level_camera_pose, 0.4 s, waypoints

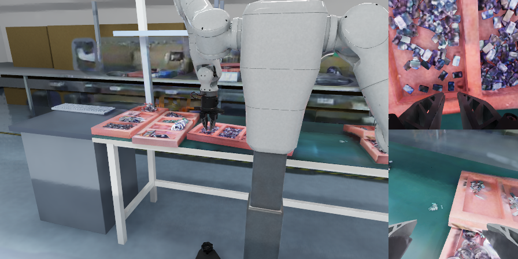R 752 297 1042, -6 61 79, 100 0 7, 79. L 64 406 1207, 0 100 0, 86 0 -51, 14. Camera 464, 0 32 95, 100 0 0
R688574510494561579600500507079 L516601552500600500586500449014

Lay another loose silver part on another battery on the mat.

L516608552500600500585500448013
